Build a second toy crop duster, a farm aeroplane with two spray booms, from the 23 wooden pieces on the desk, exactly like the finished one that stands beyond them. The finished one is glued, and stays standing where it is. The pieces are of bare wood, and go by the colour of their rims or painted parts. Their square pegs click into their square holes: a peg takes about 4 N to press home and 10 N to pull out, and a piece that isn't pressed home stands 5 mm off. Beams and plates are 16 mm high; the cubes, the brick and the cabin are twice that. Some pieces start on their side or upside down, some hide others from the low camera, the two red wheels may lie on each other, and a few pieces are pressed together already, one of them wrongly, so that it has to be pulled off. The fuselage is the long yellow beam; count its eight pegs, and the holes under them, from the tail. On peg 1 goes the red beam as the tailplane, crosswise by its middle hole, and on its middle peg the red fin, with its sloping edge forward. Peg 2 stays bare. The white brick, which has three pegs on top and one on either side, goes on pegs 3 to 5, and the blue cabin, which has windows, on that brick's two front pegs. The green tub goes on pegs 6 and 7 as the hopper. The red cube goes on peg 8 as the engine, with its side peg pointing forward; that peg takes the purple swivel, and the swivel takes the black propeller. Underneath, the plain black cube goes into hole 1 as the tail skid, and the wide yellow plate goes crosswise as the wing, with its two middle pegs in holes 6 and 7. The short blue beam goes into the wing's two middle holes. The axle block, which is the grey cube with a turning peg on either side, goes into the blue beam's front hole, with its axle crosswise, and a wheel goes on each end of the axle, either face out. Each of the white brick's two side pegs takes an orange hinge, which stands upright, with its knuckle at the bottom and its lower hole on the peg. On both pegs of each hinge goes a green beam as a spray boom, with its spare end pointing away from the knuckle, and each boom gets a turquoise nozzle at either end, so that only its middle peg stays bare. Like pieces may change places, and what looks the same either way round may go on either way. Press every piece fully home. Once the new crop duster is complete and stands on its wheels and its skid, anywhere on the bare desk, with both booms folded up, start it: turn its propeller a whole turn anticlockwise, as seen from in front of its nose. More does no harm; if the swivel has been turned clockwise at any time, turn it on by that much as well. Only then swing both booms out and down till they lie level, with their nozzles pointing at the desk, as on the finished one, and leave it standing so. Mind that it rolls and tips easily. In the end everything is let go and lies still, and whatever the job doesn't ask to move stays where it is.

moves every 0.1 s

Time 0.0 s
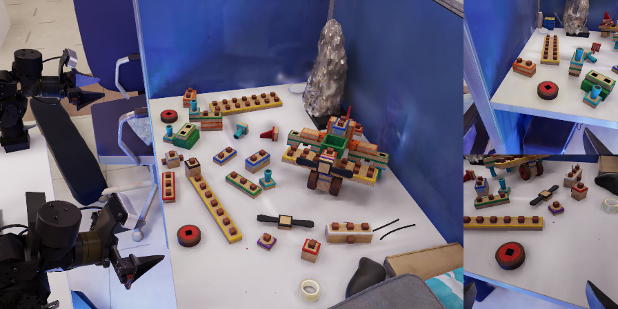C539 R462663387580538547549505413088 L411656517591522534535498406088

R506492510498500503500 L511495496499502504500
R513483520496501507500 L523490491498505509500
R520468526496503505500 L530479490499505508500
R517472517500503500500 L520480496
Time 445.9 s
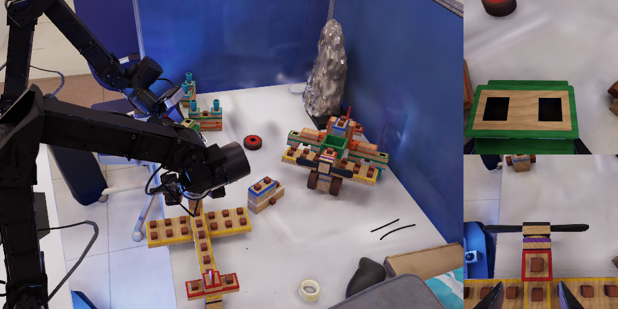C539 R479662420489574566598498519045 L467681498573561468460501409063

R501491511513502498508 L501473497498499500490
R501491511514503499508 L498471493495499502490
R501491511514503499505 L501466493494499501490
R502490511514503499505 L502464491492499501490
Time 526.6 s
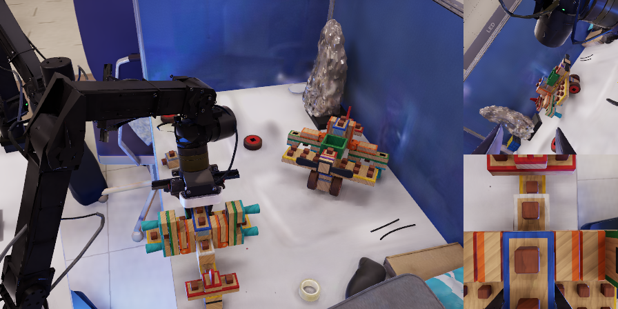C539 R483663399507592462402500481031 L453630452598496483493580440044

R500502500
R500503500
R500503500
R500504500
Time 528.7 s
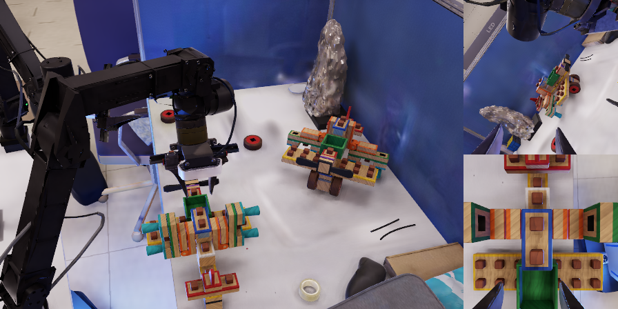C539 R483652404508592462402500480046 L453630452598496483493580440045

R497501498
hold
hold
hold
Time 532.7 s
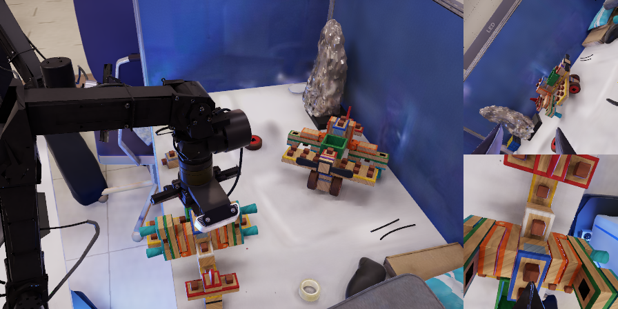C539 R484655392500600500411500455000 L453630452598496483493580440045

R500508500
R499507500500500501500
R498508499
R498509499499500503500
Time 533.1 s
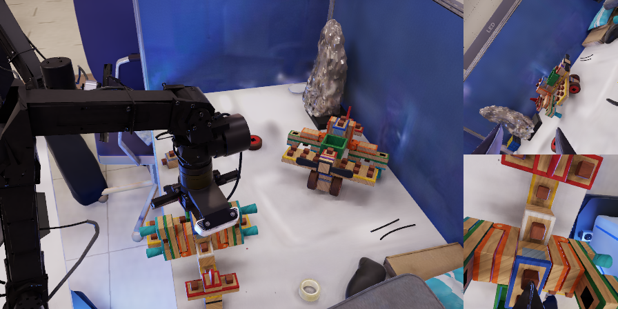C539 R483656392500600500411500455000 L453630452598496483493580440045

R497511499499500504500
R496513498498500505500
R495516498498500505500
R496515498498500505500
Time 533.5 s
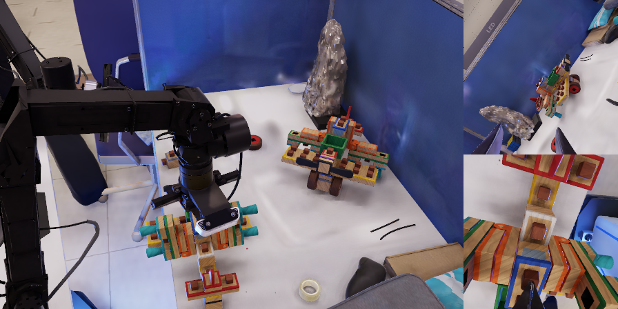C539 R484657392500600500411500455000 L453630452598496483493580440045

R497515499498500505500
R493514498498500505500
R489514497498500505500
R492512497498500506500
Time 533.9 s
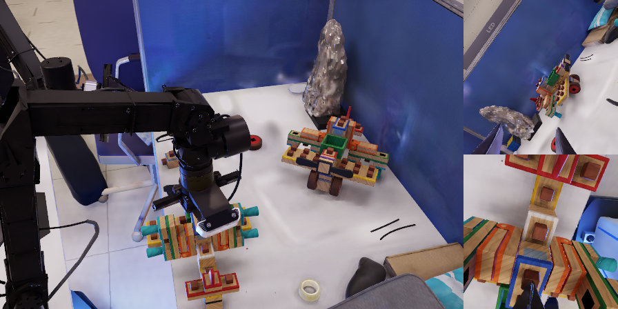C539 R484657392502600500411502455000 L453630452598496483493580440045

R496512498498500506500
R494513498498500507500
R492512497498500506500
R491512497498500506500
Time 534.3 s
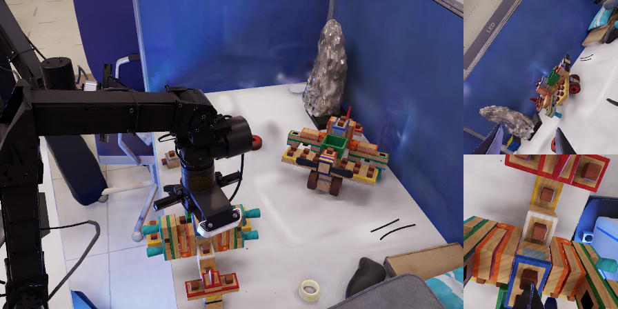C539 R484658392500600500411500455000 L453630452598496483493580440045

R492512498498500506500
R494504498499501504500
R496497499500501502500
R497485500501500501500
R498474500501500500500
R499464501
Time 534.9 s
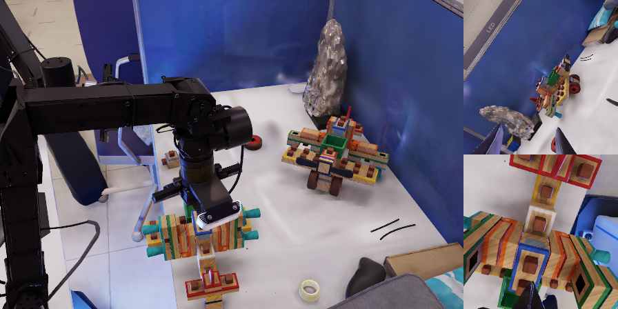C539 R484651392501600500411501455000 L453630452598496483493580440045

R497458499
R496474499
R495493498499501503500
R496504499499501503500
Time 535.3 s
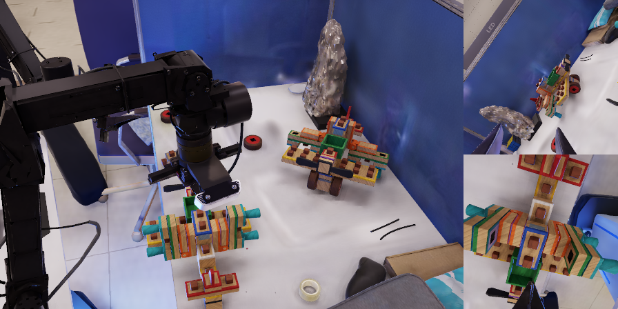C539 R484642392502600501411502455000 L453630452598496483493580440045

R498503500
R498503500
R498502500
R499502500
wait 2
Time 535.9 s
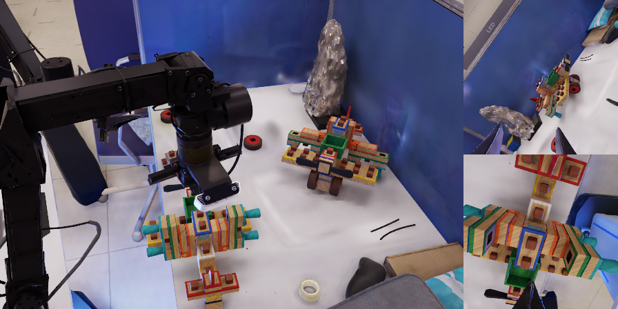C539 R484642392500600500411501455000 L453630452598496483493580440045

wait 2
R496505512500493500514 L492498512498499501500
R492509525500487499508 L484495525497497502500
R492510528500485498505 L483495527497497502500
R494510528500485497500 L483498527497497503500
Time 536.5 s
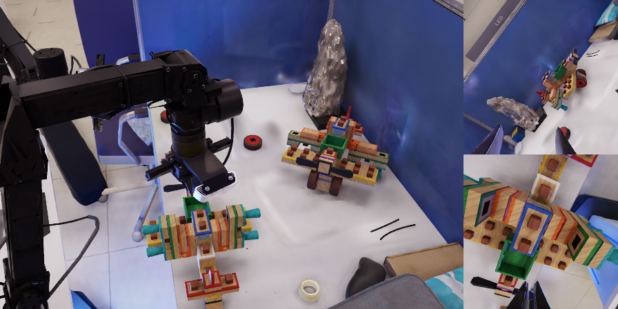C539 R480645400500600500418500443007 L447627461599496487495578438045

R495511528499484497500 L482500529498496503500
R496510526499485497505 L484499525498497503500
R495510527499485497510 L483500525498497503500
R495510529499483497508 L482500528497497504500
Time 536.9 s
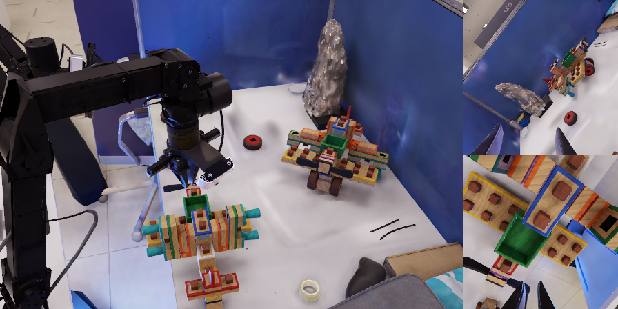C539 R477649410502600500430501428014 L441624472600497492497576435045

R495510527499484497500 L484500526497497503500
R496509527500485496506 L483501525498498504500
R496509529500484496506 L482502527498497504500
R496509528500485496500 L483501524498498504500
